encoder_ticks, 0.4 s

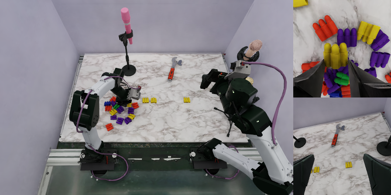R joints 33 45 73 -38 35 17, 242 -251 403, 99 -4 -15, -7 -98 -18, 87. L joints -16 105 75 -58 30 83, 305 160 67, -10 -49 -87, -98 17 1, 38. Camera -174 46 947, 51 -1 -86, -1 -100 0
2428,2564,2874,1612,2447,2246,87,1861,3239,2897,1392,2394,2991,38

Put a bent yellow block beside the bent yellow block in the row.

2428,2564,2874,1612,2447,2246,87,1863,3239,2899,1393,2392,2992,21
